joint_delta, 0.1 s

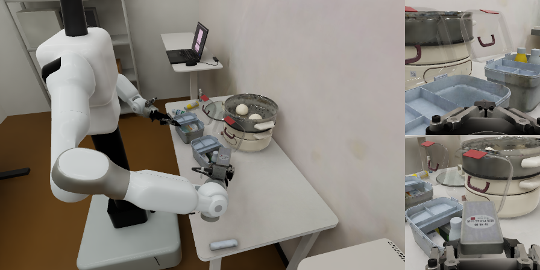R joints -39 20 -17 72 55 15 -60, 488 -284 165, 35 85 -40, 92 -39 -2, 57. L joints 83 -34 6 -102 -28 -27 -6, 354 146 98, 79 -58 -19, -59 -81 -1, 0. Camera 268 -931 822, 16 79 -59, 98 -20 0

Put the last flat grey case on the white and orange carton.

R546513490583429437514488 L505496492499501510502500
